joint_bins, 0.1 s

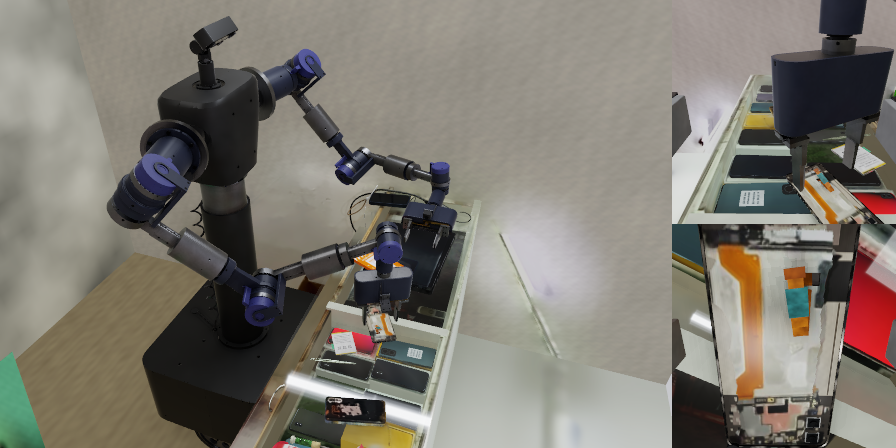R joints 138 -94 -92 -65 1 113 81, 515 -149 46, -1 1 -100, -87 -50 1, 86. L joints 48 82 -73 -57 -106 65 84, 578 33 216, 0 -100 0, -100 0 0, 80. Camera 775 -1243 1141, -28 78 -56, 94 34 0

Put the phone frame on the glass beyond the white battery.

127 128 128 128 128 128 128 243 128 128 128 128 128 128 128 226
